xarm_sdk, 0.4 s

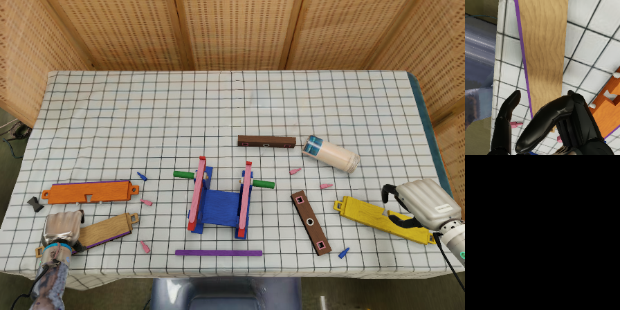R 330 -394 202, -9 49 -87, 98 20 1, 28, tips -22 99 109, -40 124 135, -40 85 90, -52 87 72, -66 87 59. L 278 402 53, -7 -22 -97, 94 32 -14, 71, tips 21 85 124, 38 143 139, 33 85 81, 45 87 64, 61 89 53. Camera 204 -32 850, 37 1 -93, 1 -100 -1
right.set_servo_cartesian([330.5, -394.5, 201.7, 179.0, -30.0, 102.1])
right.set_gripper_position(228)
right.move_thumb(-21.7, 99.2, 109.0)
right.move_index(-40.3, 123.9, 135.0)
right.move_middle(-40.3, 85.2, 89.6)
right.move_ring(-51.6, 86.5, 72.3)
right.move_little(-66.0, 87.0, 59.2)
left.set_servo_cartesian([278.4, 402.1, 53.0, -171.6, 10.5, 110.2])
left.set_gripper_position(580)
left.move_thumb(20.5, 85.4, 124.2)
left.move_index(38.3, 143.2, 139.1)
left.move_middle(33.1, 85.0, 81.5)
left.move_ring(44.6, 86.8, 64.0)
left.move_little(60.6, 88.6, 53.3)

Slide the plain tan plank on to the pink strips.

right.set_servo_cartesian([330.6, -394.5, 201.8, 179.0, -30.1, 102.1])
right.set_gripper_position(277)
right.move_thumb(-21.4, 99.5, 108.2)
left.set_servo_cartesian([272.7, 400.5, 45.3, -171.3, 9.8, 110.8])
left.set_gripper_position(636)
left.move_thumb(20.4, 86.0, 123.6)
left.move_index(38.3, 143.1, 139.1)
